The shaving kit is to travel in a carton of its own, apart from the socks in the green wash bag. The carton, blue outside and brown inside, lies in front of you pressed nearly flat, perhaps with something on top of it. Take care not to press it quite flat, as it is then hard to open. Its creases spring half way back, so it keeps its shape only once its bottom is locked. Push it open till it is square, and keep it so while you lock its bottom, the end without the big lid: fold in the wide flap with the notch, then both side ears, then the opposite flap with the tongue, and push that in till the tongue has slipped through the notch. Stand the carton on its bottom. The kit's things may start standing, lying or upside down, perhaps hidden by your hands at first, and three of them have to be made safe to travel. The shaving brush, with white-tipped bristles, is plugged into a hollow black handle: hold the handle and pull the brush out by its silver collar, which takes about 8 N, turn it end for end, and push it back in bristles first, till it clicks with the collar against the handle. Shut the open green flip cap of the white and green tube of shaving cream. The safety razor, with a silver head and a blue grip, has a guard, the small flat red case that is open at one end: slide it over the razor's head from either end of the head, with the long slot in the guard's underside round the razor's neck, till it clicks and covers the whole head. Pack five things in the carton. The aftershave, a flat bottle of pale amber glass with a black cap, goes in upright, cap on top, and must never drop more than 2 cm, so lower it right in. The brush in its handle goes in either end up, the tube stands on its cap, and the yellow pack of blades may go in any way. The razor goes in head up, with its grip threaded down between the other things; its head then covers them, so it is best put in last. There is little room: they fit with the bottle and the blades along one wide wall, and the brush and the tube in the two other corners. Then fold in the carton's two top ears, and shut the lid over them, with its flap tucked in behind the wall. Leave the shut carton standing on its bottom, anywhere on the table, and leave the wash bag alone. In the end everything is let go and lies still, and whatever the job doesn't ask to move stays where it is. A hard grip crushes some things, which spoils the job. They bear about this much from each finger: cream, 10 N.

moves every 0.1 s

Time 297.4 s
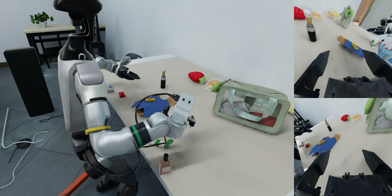C531 R534597386527533591590526464083e477586332 L489599465587526458468466412083e409587460

L500501501501507499479
L501501501503515497479
L501503502504520497487
L500505502504521497500
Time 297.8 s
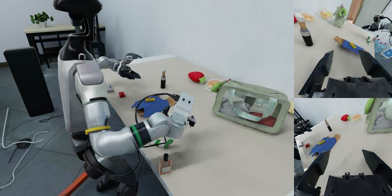C531 R534597386527533591590526464083e477586332 L490598465580524445452470418062e414585464

L499506502505521498500
L498506502506521498500
L498507502508521499500
L498507503509521500500
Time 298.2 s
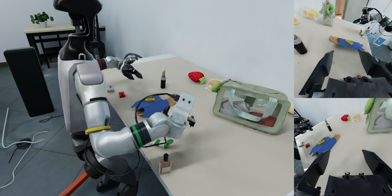C531 R534597386527533591590526464083e477586332 L491599465564525428431478431062e423582468

L498507503510520501500
L497507503511519501500e523478514
L498507501512518502500e519471515
L499505500513518501500
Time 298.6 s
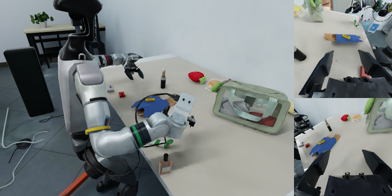C531 R534597386527533591590526464083e477586332 L491600466546537420417487446062e431575473

L501506496512517502500
L501507496513516502500
L503507493514515503500
L505507489515514503500
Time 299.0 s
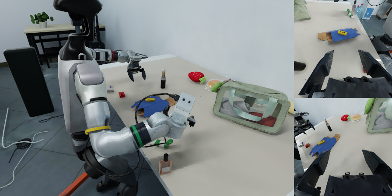C531 R534597386527533591590526464083e477586332 L493601464529551419407494463062e439568475

L511506483517513503500
L516504475519513502500
L520503469518511502500e516482500
L519502469516509502500e517483498
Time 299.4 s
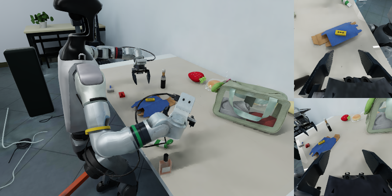C531 R534597386527533591590526464083e477586332 L498602455516567428403498477062e443564475

L516504473513506503500
L510503485508502502500
L510501488507502501500
L511498489507502500500
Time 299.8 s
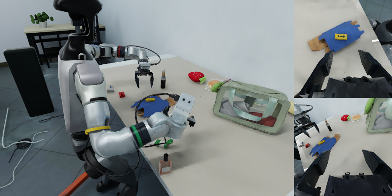C531 R534597386527533591590526464083e477586332 L501604448510575435402497482062e448561474

L512497488507502499500
L510498491506502499500
L509498493505501499500
L509497493504501499500
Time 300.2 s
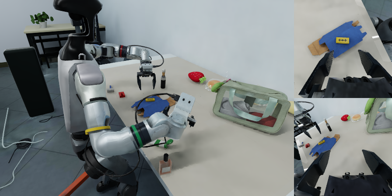C531 R534597386527533591590526464083e477586332 L503604444507579439401498485062e451560472

L508496494504501499500
L509496494504501499500
L509496494504501499500e509490497
L508496496503500499500e507490497
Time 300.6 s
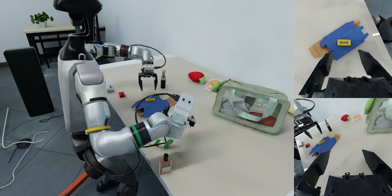C531 R534597386527533591590526464083e477586332 L505604442506582443401498487062e453559471

L505496498
L503496500
L504495500
L505494500
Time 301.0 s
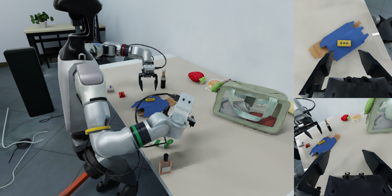C531 R534597386527533591590526464083e477586332 L505605442506582443401498487062e454558471

L504495501
L503497501
L502498500
L501498500
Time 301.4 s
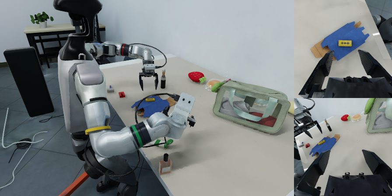C531 R534597386527533591590526464083e477586332 L506604442506582443401498487062e454558471

hold
hold
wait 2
L501510493500502500500
L502520485500504500500
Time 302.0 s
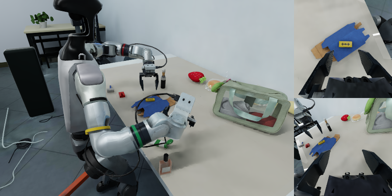C531 R534597386527533591590526464083e477586332 L507605440506581442401499488062e455558471

L502525484500504500500
L500524489
L500520492
L500518491
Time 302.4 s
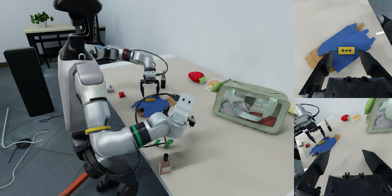C531 R534597386527533591590526464083e477586332 L507611435505581441400499490062e457562469

L499513495
L498508499
L498505501502500500460
L498504501501500500460
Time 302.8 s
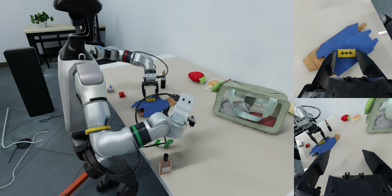C531 R534597386527533591590526464083e477586332 L508613434506581442401500490047e458563468

L497504501501501501460
L497504501501501501460
L498503501501500501460
L499502500501500500460
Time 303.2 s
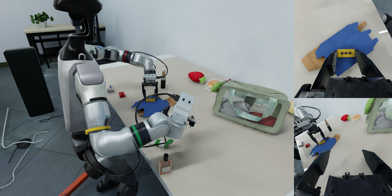C531 R534597386527533591590526464083e478586332 L507614434505582442400499490045e457563468

R505499511493504501500 L498488503500499500490
R511499522487509503500 L498475506500498500490
R510498529484510505500 L496478520500492500490
R508501526484509506500 L494488527498488500490
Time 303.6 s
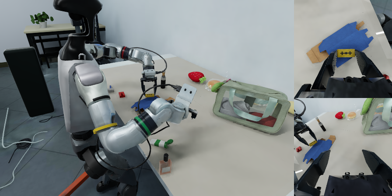C531 R539595393535544582585521452083e484585336 L506609440508583444401499484045e454560471

R504504520486508506500 L494498530498487500490
R503504521486508506500 L494501531499487499490
R503503523486508505500 L495501533499487498490
R503502522486507505500 L495501534499487498490
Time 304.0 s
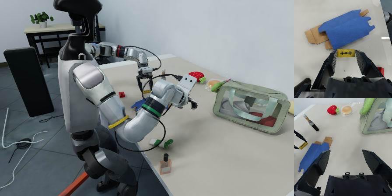C531 R541594401541557571579517441083e494584347 L502610452516583446405498469045e447559474

R500506526485507505500 L496502533499486498490
R499507531484508506500 L496503537499485498490
R494507534487505506500 L496502535499486499490
R489511536490503506500 L496502534499486498490
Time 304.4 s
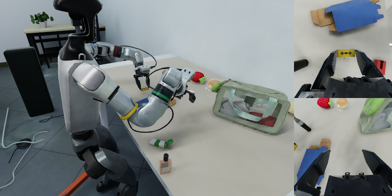C531 R543594411546569556571509431083e501581360 L499612463524583449411498454045e442560476

R488515537491503504500 L495502534499486498490
R487514540492503502500e503496528 L494502536499486499490
R492508528494502500500e504493512 L498500525500490498490
R491509528495501500500 L497501526500490499490
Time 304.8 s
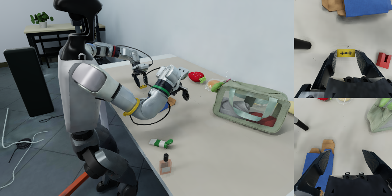C531 R539599422546575548568505427083e502581369 L497614474532583453418499443045e440560476

R488511534496501501500 L495503530500488499490
R488512539495502501500 L494504536499486499490
R495508526495502499500 L496502525499490499490
R496507522496502498500 L498504516499493499490
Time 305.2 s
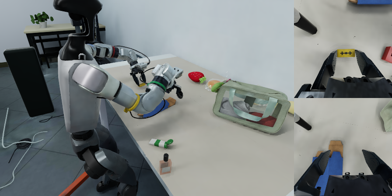C531 R535604432544578544566504425083e500580377 L495616483537583458426499433045e439562476

R496506521496502498500 L499506509500496499490
R494505525497501498500e499492518 L499508507500497499490
R496504520497501498500e500491515 L499506507
R496503517498500498500 L499505506500497499490
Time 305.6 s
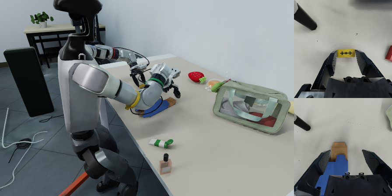C531 R534607438545580540564502423083e500579382 L495618485539582458427499431045e440563476

R496501515498500499500 L499504506
R497499514 L499504505
R498498513 L500503505
R499497509 L499502504
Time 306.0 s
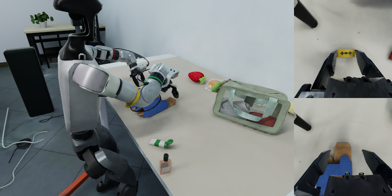C531 R533609441545581538563501423083e499578385 L495619486540582459428500430045e440564475

R499495507500499497500 L499504503
R499494506500499497500 L499507502
R499494506500498497500 L499508501
R500494505500498497500 L498505503
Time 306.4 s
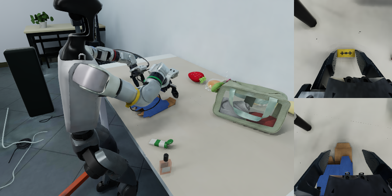C531 R533608442545581538563501423083e499578385 L495621486540582458428500431045e441565475

R500494505500498497500 L498503503
R500495504 L497503502500498501517
R500497502 L497503502500498501517
R500498502 L497503502500498501515
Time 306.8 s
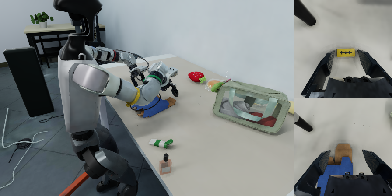C531 R533607443547580538564499423083e499578386 L495621486540582459429500430059e441566475

R500499501 L499501503
L499500502
hold
hold
